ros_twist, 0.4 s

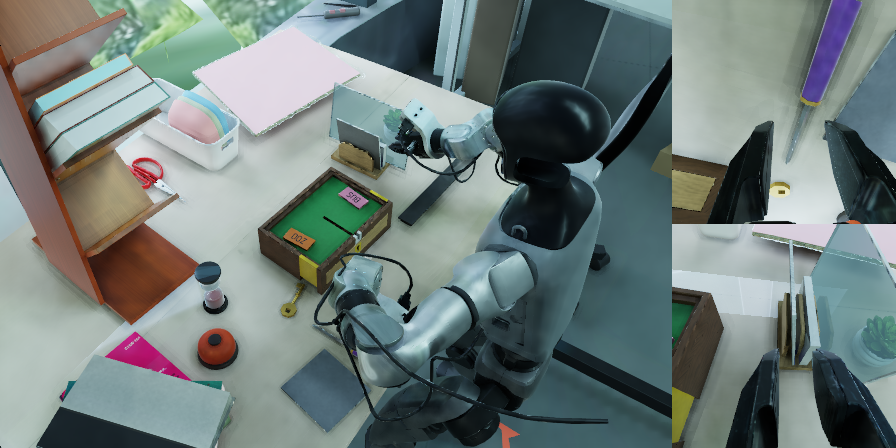R 346 -176 126, 87 -3 -50, 5 -99 14, 21. L 181 192 51, 5 -3 -100, -20 98 -4, 32. Camera -129 679 1012, 38 -52 -76, -81 -59 0

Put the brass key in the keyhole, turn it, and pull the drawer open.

right_twist: {linear: {x: 0.000, y: 0.000, z: 0.000}, angular: {x: 0.00, y: 0.00, z: 0.00}}
right_gripper: {position: 0.022}
left_twist: {linear: {x: 0.095, y: -0.013, z: 0.006}, angular: {x: -0.22, y: 0.21, z: 0.95}}
left_gripper: {position: 0.032}
